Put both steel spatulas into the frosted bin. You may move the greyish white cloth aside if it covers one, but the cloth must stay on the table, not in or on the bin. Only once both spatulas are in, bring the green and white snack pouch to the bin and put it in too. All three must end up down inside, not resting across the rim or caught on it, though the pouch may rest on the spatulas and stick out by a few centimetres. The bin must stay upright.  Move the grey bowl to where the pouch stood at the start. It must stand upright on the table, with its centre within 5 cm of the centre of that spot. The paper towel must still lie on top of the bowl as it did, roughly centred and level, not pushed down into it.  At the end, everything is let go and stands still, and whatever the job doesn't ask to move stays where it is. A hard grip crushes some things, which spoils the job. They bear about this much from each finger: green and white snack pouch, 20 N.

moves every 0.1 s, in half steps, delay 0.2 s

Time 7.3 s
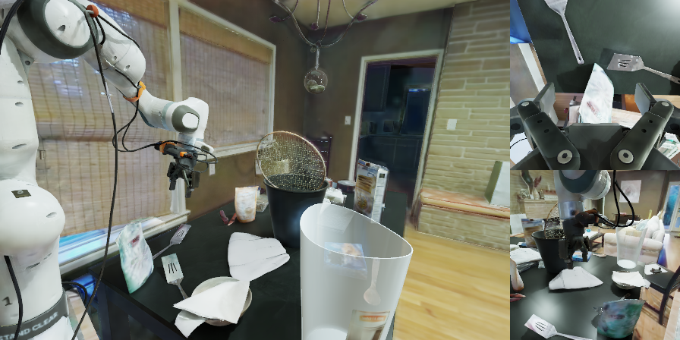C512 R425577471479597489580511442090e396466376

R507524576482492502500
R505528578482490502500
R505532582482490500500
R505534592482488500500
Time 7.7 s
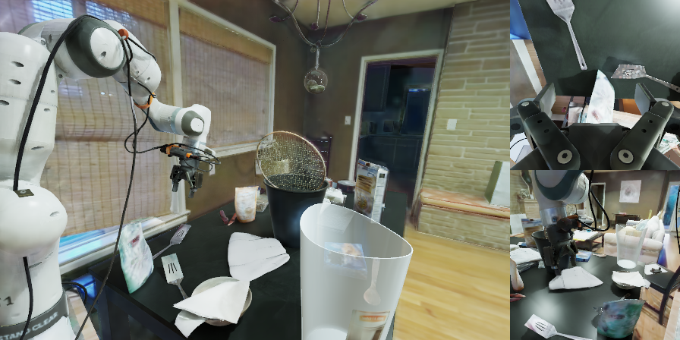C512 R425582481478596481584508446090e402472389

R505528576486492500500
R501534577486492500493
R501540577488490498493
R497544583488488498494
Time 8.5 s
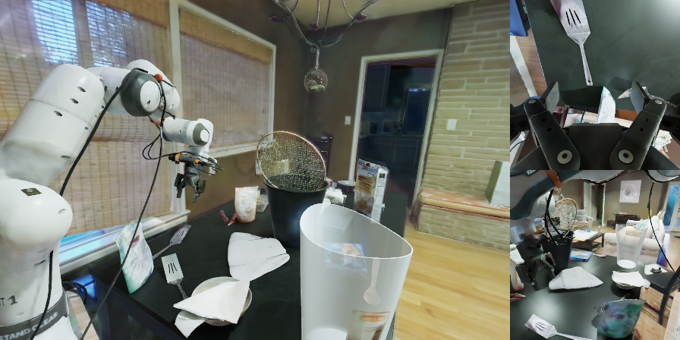C512 R422593501480593469589505456082e410490412

R497542563494494497500
R496550561494494497500
R496556559493494495500
R496560561493492495500
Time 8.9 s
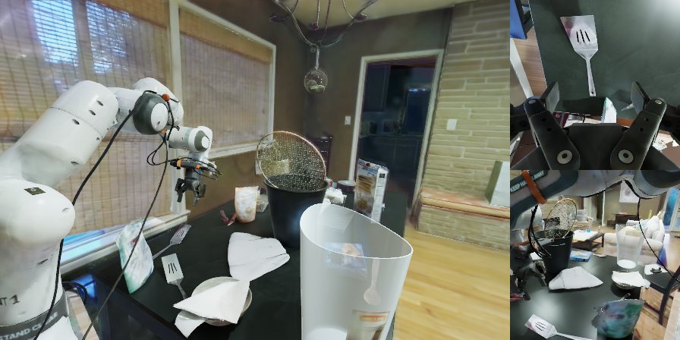C512 R420601509481592466591504460082e410501421

R497552553493494495500
R498552541495496495500
R502546528497496494500
R505538520497498494500
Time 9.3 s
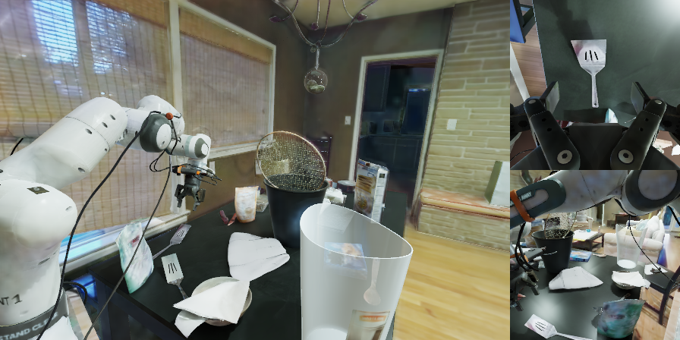C512 R418610516483592464593503463082e409513428

R506530513497498494500
R508524511
R507518509
R507516509
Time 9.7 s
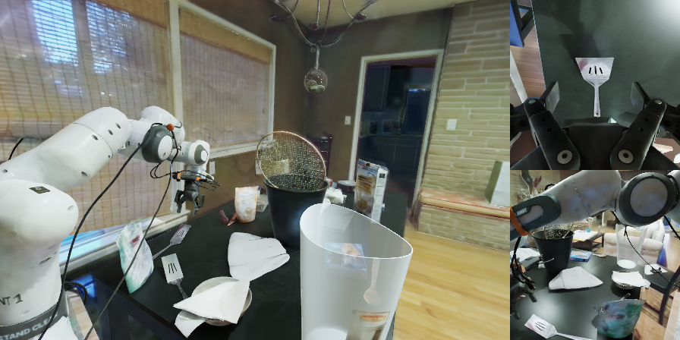C512 R417617518483591463593502464082e408520431

R507514509499498494500
R507514509499496494500
R507516509499496494500
R507510509
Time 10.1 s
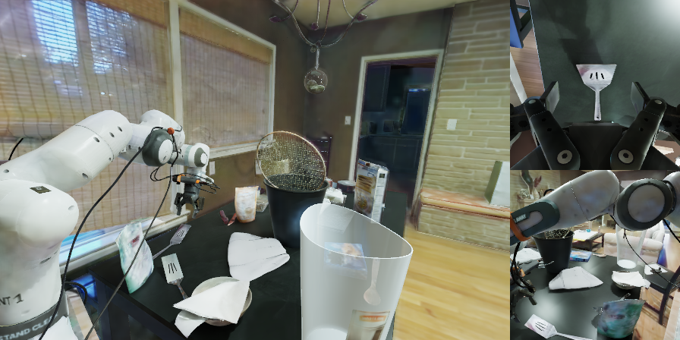C512 R416620519483591462593502464082e408523432

R509506509
R511500509
R513498506
R513496506
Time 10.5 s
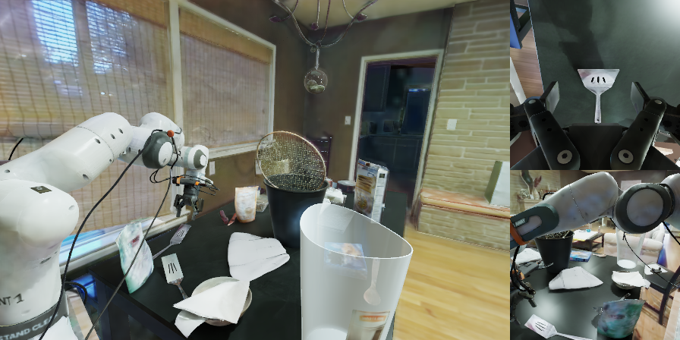C512 R415622519484591462594502465082e408524432

R511496505
R509498505
R504498501
hold
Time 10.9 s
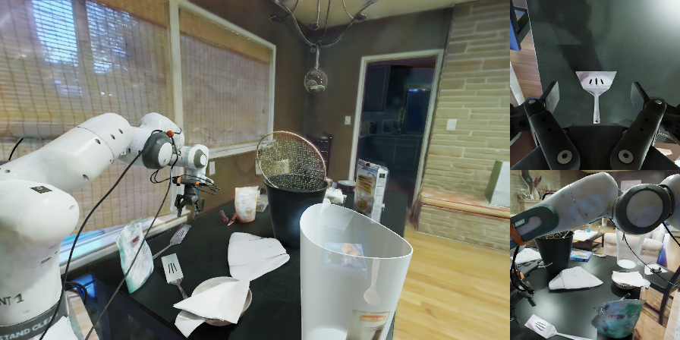C512 R417622520485591462594501465082e407525433

hold
hold
hold
hold
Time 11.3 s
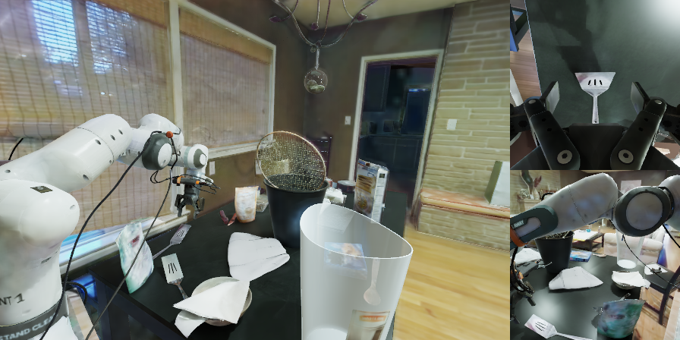C512 R417622520487591462594500466082e407526433

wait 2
R497522490
R493544481
R490556475
R490560475
R493546479
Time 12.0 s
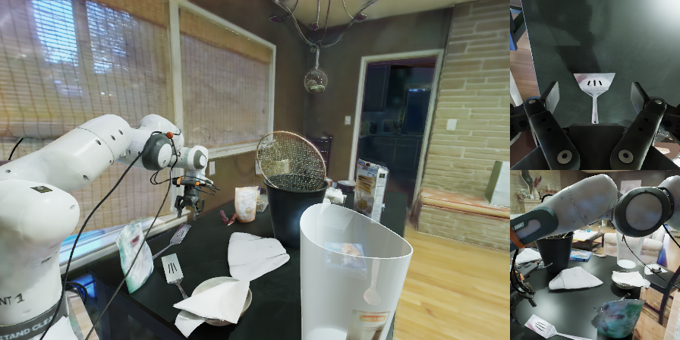C512 R416624519486591461594499466082e407526433

R496532484
R499518490
R499508494
R501502496504502501460
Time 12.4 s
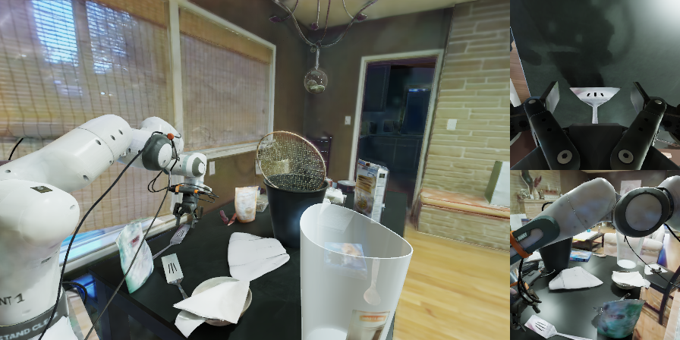C512 R415631516487591460594499467082e407526433

R501500496504502501460
R501500496504502501460
R499498492502502502460
R495496491500502502460
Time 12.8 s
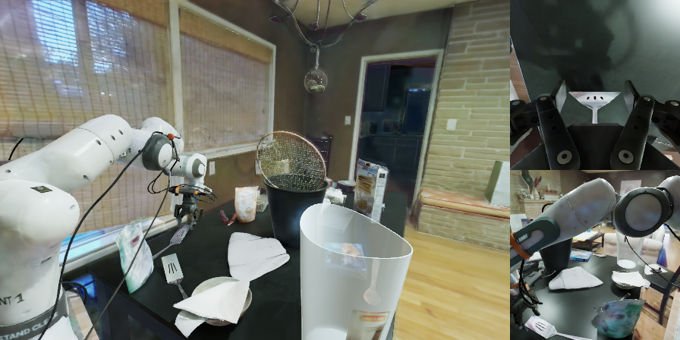C512 R416632517487591461594499466063e407526433

R493494491498500502460
R491496493498500502460
R492496497500500502460
R496498499
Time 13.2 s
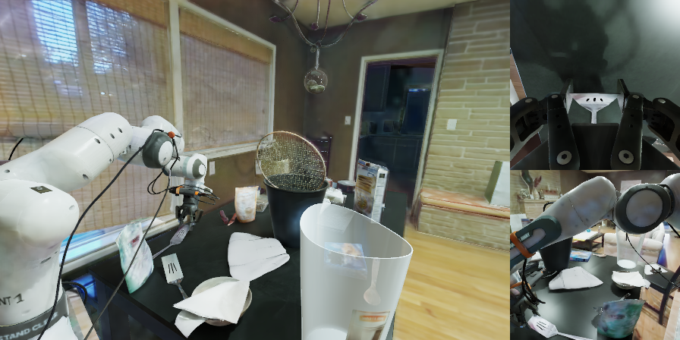C512 R416632516486591462594500466053e408524432

hold
hold
hold
R501474504
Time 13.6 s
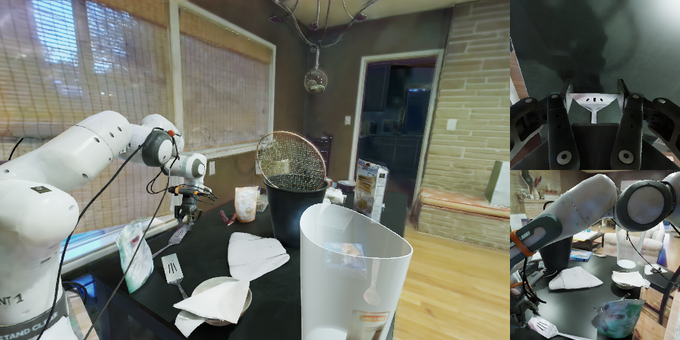C512 R415632515486591462594500466053e408523432

R501448506
R511412507500502498490
R519384505499504496490
R542366498501506494490
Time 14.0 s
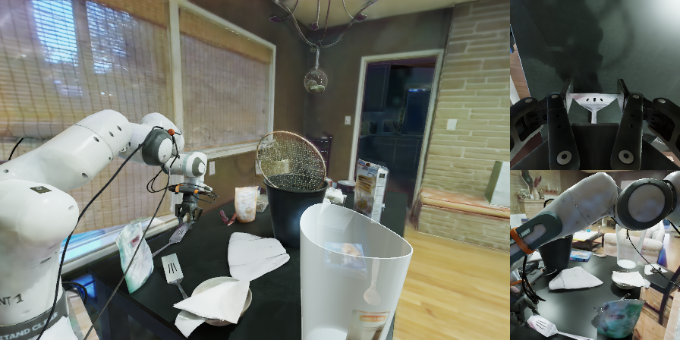C512 R416629516486592463594500466053e408521431

R563360491503508492490
R585366474503508490490
R597376456502508488490
R571418458501506490490
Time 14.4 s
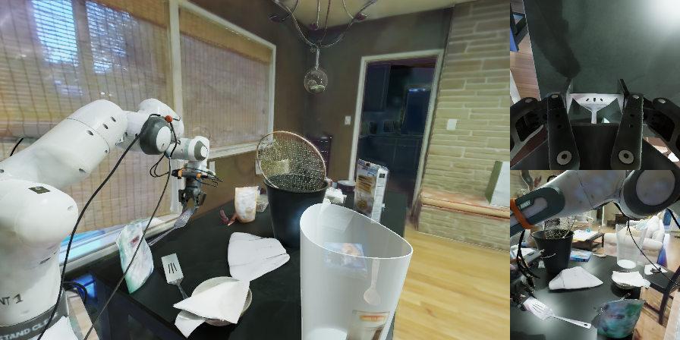C512 R422610518488593466593499464053e409513428

R539456464497502492490
R513486476495498495490
R500504486495496497490
R501506492495496497490
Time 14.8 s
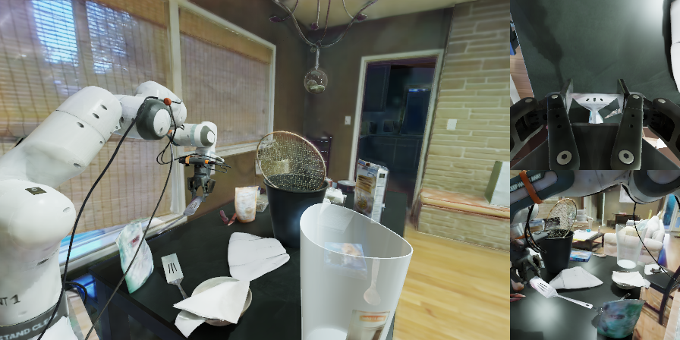C512 R433597514490595469592496460053e411504422

R503504495
R504500499
R506498501
R504498501
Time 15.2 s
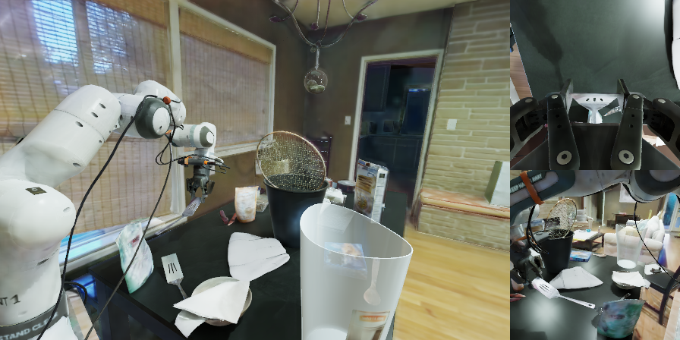C512 R432598512491594467592496461053e411503422

R504496501
R502496502
R502496502
R502496502
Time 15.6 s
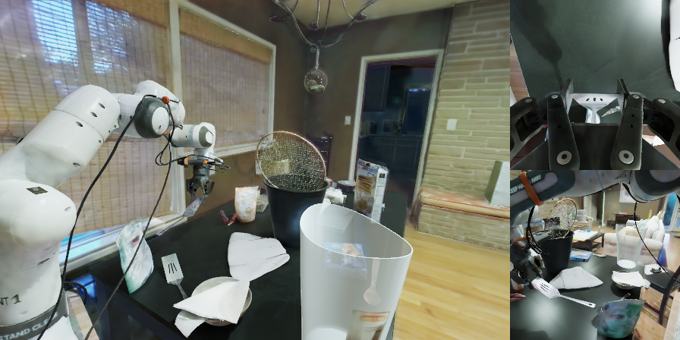C512 R433598512492594467592494462053e410503422

R500498502
hold
hold
hold
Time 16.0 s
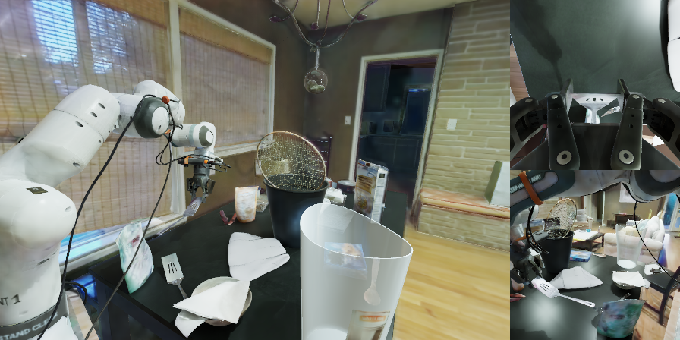C512 R433597512493594467592494462053e410503422

hold
hold
R516478488
R534454471502500498490
R563428447503498494490
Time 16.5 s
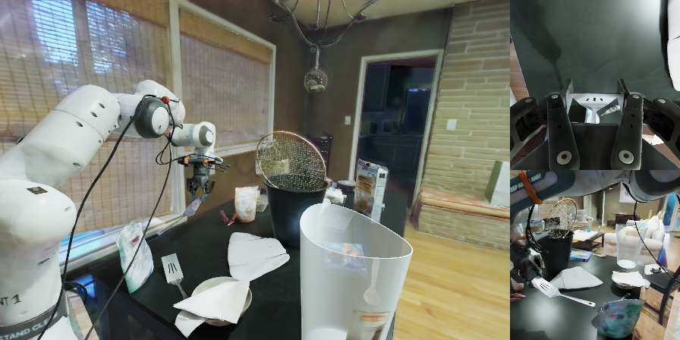C512 R433597512492594467592494462053e410502422

R584408424505498491490
R595402402505498491490
R598402389505498491490
R597408384507496491490
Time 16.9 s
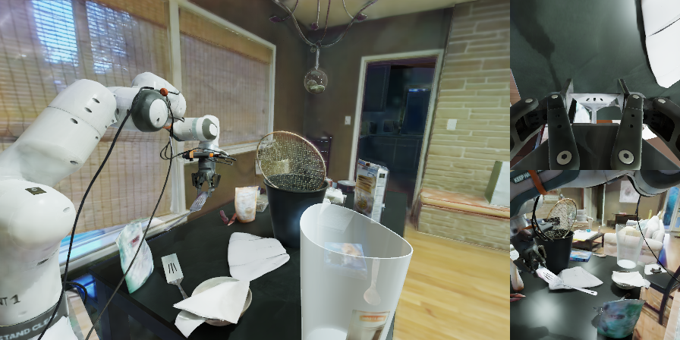C512 R443588508496595468592491462053e411497418

R595416384507496491490
R593422386509496489490
R594426390509494489490
R580438404509494491490
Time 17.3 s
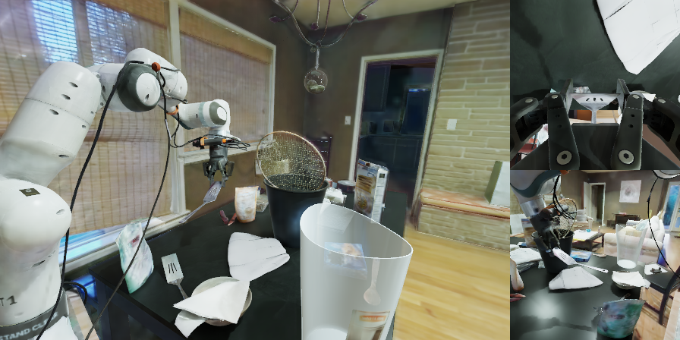C512 R460573493501595469592487463053e412486406

R567448416509494491490
R559456429509496491490
R541472446507496493490
R543472450507496493490
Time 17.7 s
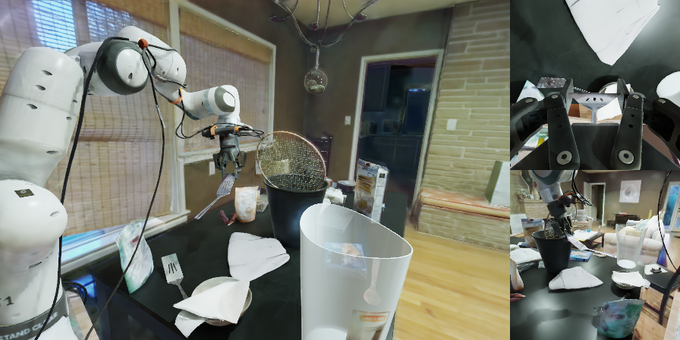C512 R473561480506596472592484464053e411478396

R547472449507496493490
R557466444507494493490
R548472451507496493490
R550470451507496493490
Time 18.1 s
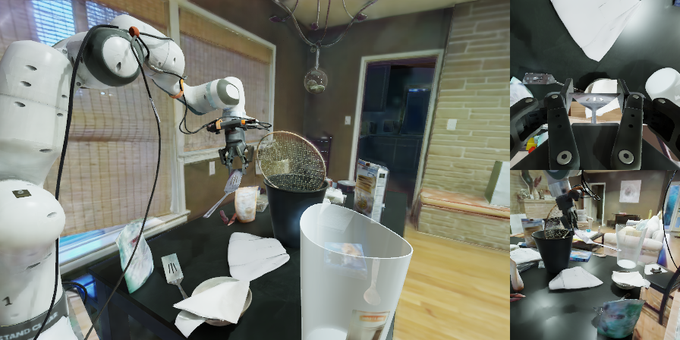C512 R481555472509596473592482465053e410475391

R551468448509496493490
R557464446509494491490
R548470453507494493490
R550470451507496493490
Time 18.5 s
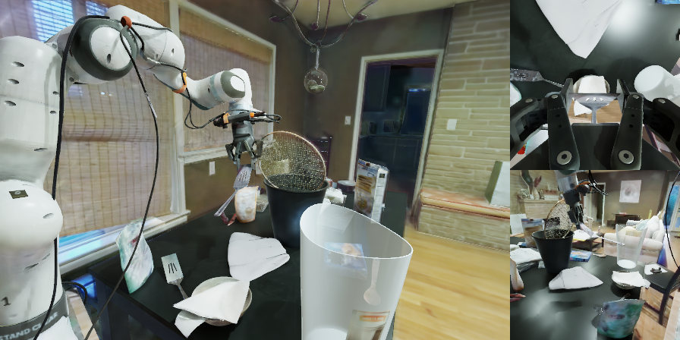C512 R489550465511596474592480466053e410473387

R552468450507496493490
R559466447509494491490
R550472455509494493490
R550470455509494493490
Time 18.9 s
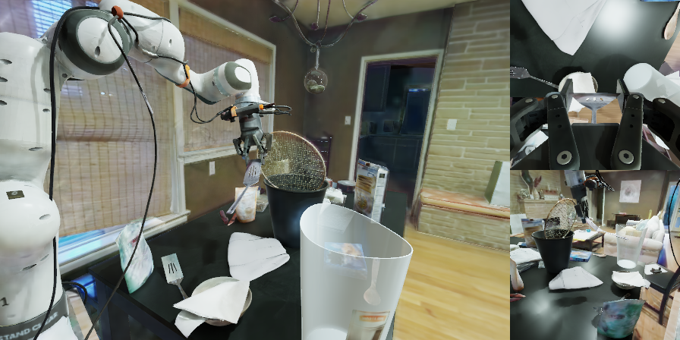C512 R497544458514596476592478466053e409471383

R552468452507494491490
R557464448507494491490
R549472457507496491490
R552470456507496491490
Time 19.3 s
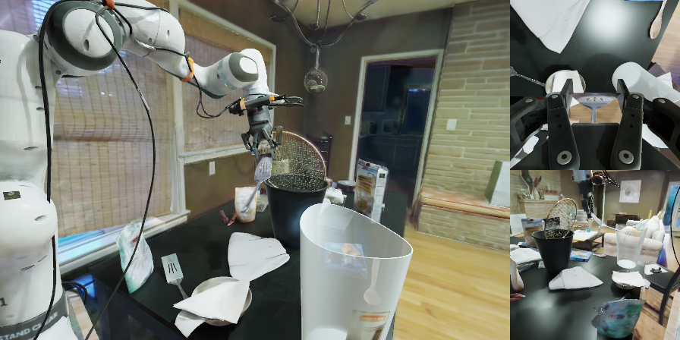C512 R505538450517596478592477468053e409470380

R556466456509496491490
R564462451509494491490
R557466460507494493490
R559464458509494493490
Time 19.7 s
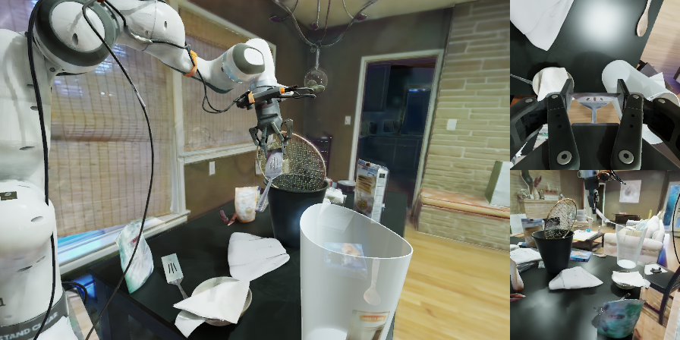C512 R513533443520596480591474468053e409469377

R561464459509496493490
R567462456511496490490
R556468466509496493490
R557472462513496492490
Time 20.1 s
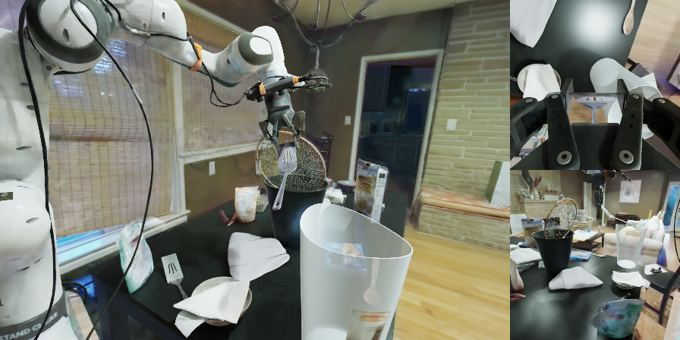C512 R521527435523596482591472469053e410468375

R559474459515496494490
R566476452519496493490
R553480462517496494490
R549498457523498495490
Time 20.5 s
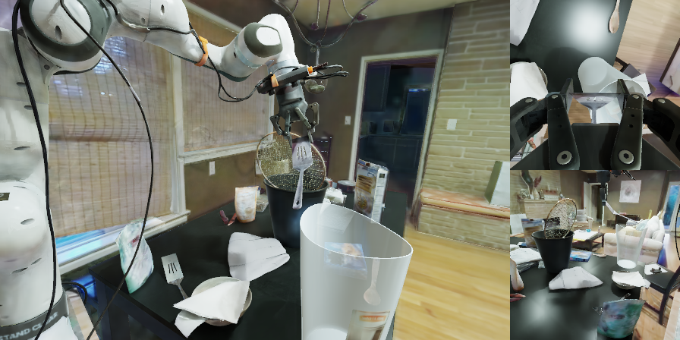C512 R530522426527595484590470469053e411468373

R542516454530502496490
R540530442534504497490
R529530449530502496490
R521538447532504496490
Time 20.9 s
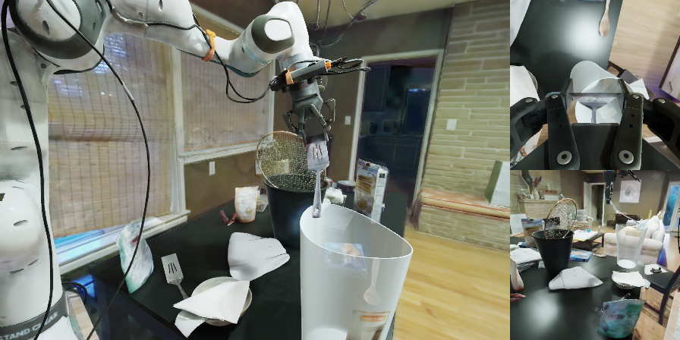C512 R538521418528596492589471466053e412468370

R513544448536506497490
R512552440538508497490
R509546446534506497490
R508548444534508495490
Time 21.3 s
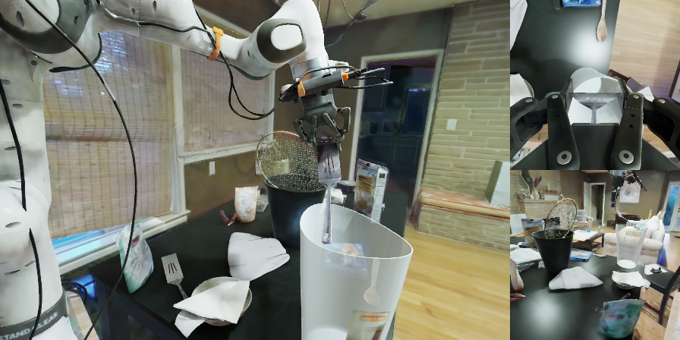C512 R543526409529596503588475460053e411467366

R507550447536510495490
R508554440538512495490
R505546449531510494490
R507548447531512492490
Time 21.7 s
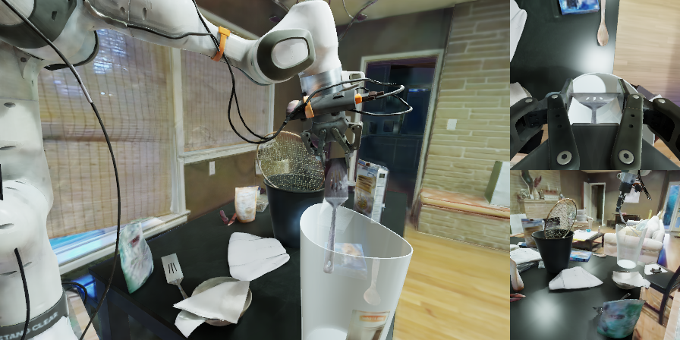C512 R546534400529594516586482453053e410466363

R509550446533512491490
R510558440535514491490
R508548444529514492490
R510554442527514492490
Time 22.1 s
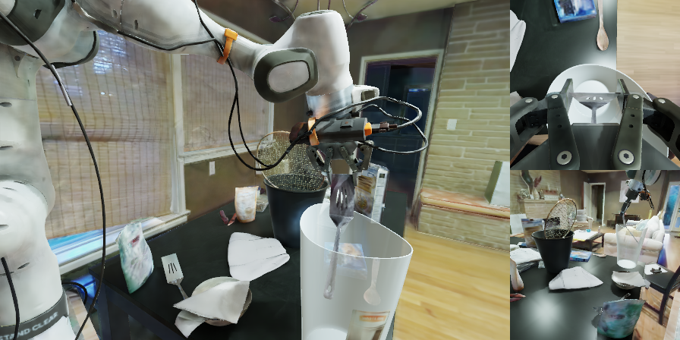C512 R548541391531591528584488447053e409466360

R513560446527516490490
R518570441529518490490
R517562447523516491490
R519570445519516491490
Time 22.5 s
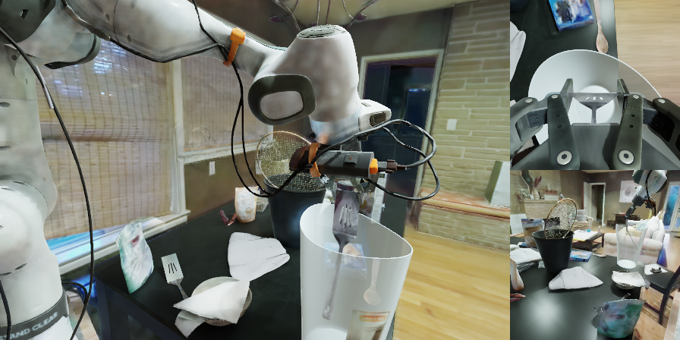C512 R548549384534586539581494442053e410466359

R519570451517516492490
R518570453515516494490
R514568458513514494490
R513560462509512495490
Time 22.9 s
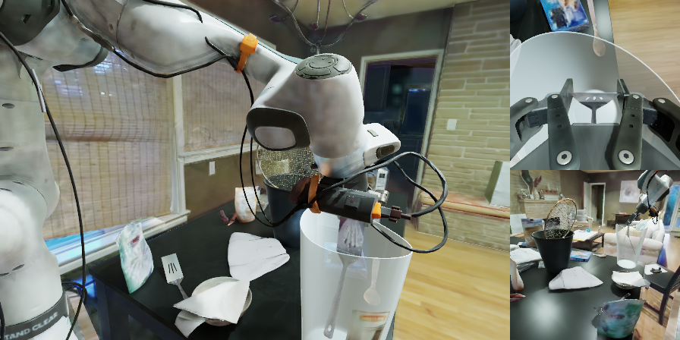C512 R550558378538580546578499438053e413467359

R512552468507512495490
R510544472505512495490
R509532477503510495490
R507528477501510496490
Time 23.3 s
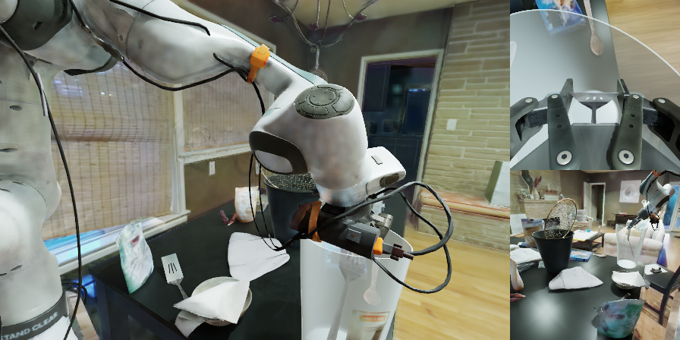C512 R551566375540577550577502436053e417469359

R505526479501510496490
R505528479501510496490
R503532479500510498490
R503534477500510498490
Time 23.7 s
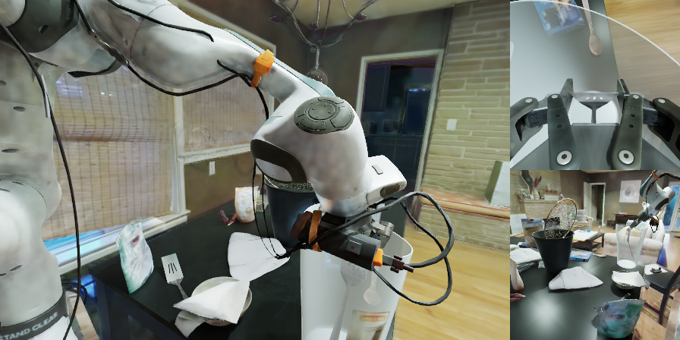C512 R551568374541576550576502435053e419470360

R503530479500510498490
R503524479500510498490
R503518481500508498490
R503514481502508498519
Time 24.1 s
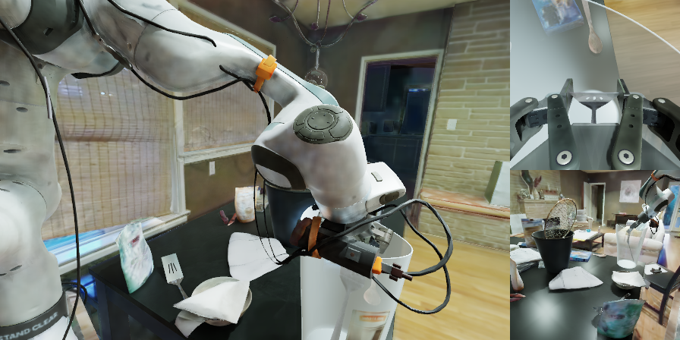C512 R551571374541576550576502435053e420470360

R503512481501508496519
R503510481502508498519
R502512484500508498512
R499510490
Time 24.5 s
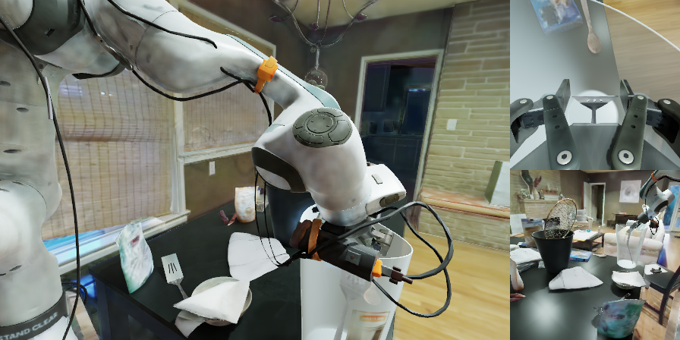C512 R552572373542576550576502434065e421471360

R497508496
R498504500
hold
hold
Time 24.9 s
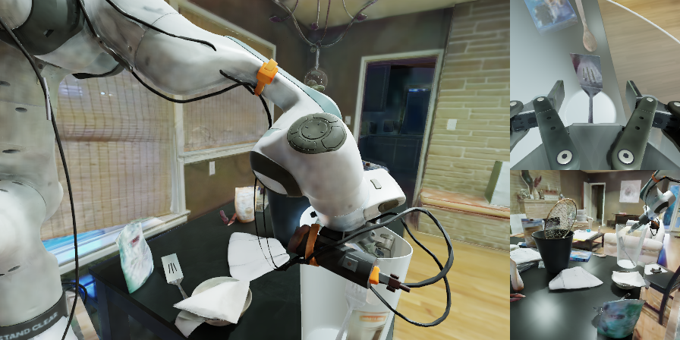C512 R552573371544576549574501432072e421471360

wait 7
R493472495
R484448490500498500500
R464416491496494503500
R445392494493492505500
R412382518487486510500
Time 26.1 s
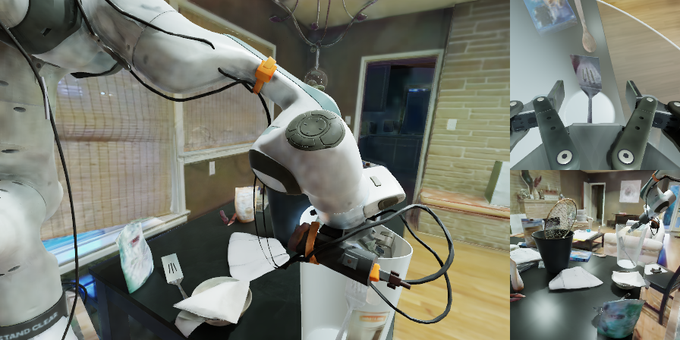C512 R552571371544576548574500433072e419470359

R382384539484480514500
R374414554482478515500
R377442561480478515500
R383466561480480513500
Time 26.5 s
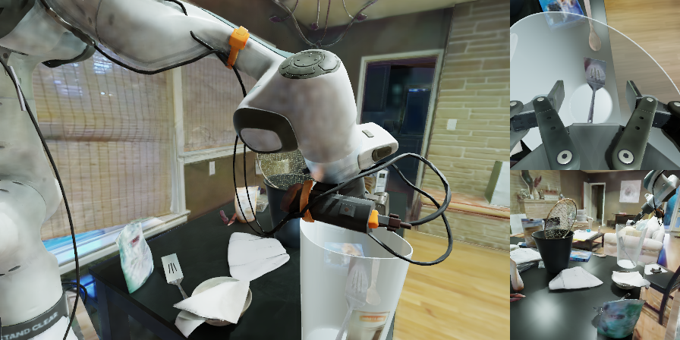C512 R544554372539580545579495439072e407466355

R409486545484486512500
R413500542481488511500
R411508543479486511500
R406512547477484509500
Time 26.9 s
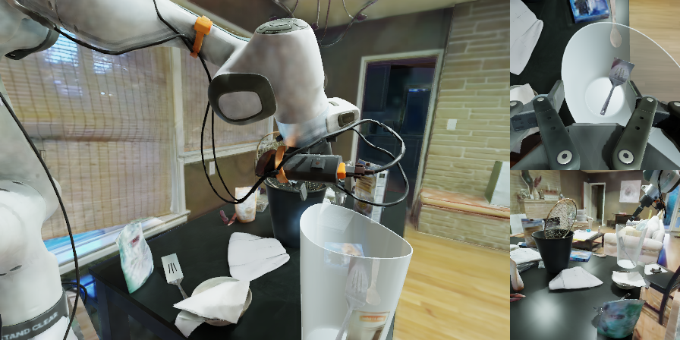C512 R531547381532585542586493449072e394463352

R419508540481488509500
R418516538483488508500
R416526536483488508500
R410536539481486507500
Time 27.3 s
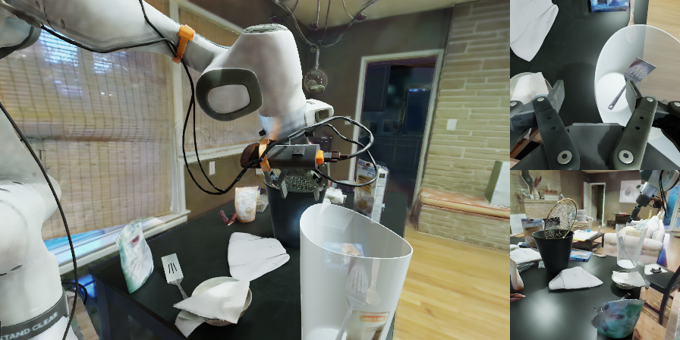C512 R521548389527589536590490458072e388463351

R424530531483490506500
R424534531485488506500
R424538531484488504500
R420544533482486504500
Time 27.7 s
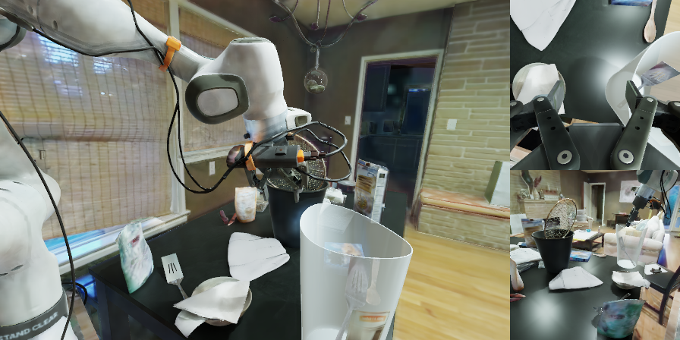C512 R511553395522592531594489467072e384463351

R433536525486490504500
R433538527486490502500
R433540527486488502500
R428548532484486500500
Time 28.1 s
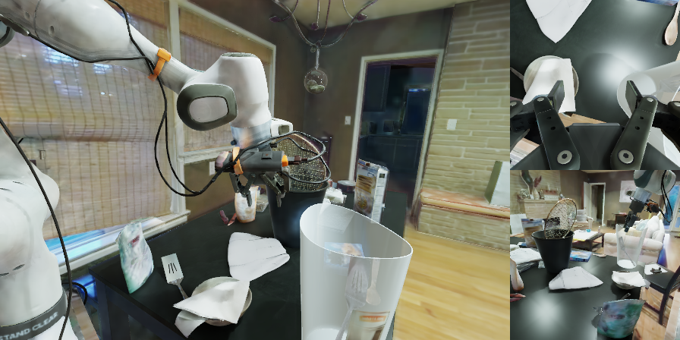C512 R501559401516595527597490477072e381463351

R439538525488490500500
R439540527488490500500
R435540525486488500500
R429546530486486500500
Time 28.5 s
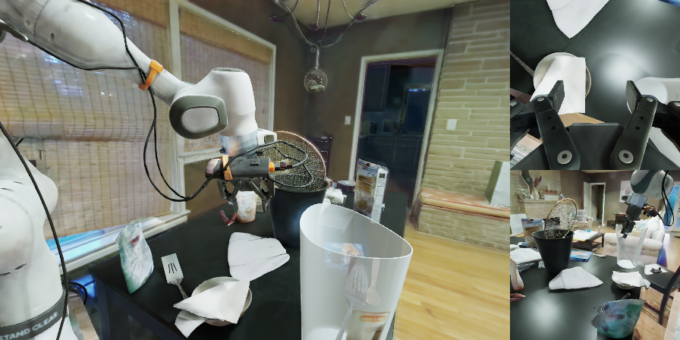C512 R492565406513596524599490486072e379463351

R441538524488490500500
R441538526488490500500
R439540527486488500500
R432546532486486500500
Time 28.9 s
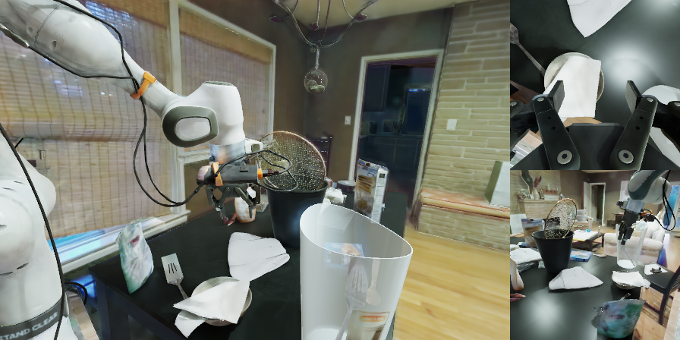C512 R483572412510598520600491496072e378463351

R443538526488490500500
R443540526488488498500
R441544526486486498500
R436550531486484498500
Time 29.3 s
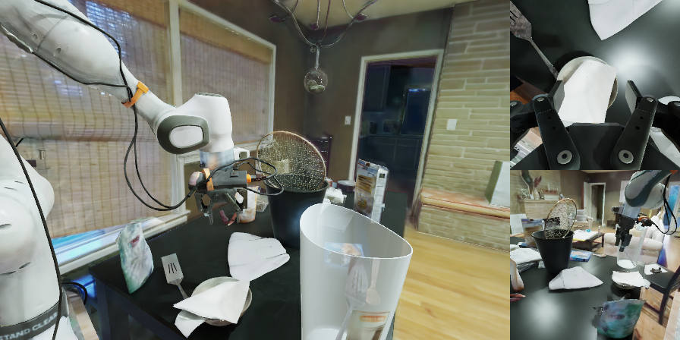C512 R474578417507599515600492505072e377463351

R447542528488488500500
R448546530488488500500
R448550530488488498500
R442558534486486498500
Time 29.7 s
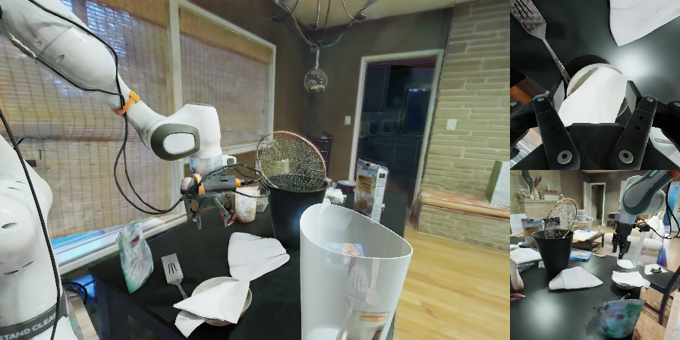C512 R464584422505599511599493515072e377463352

R452550529488488498500
R450552531488488498500
R448554533486486498500
R440558537486484498500
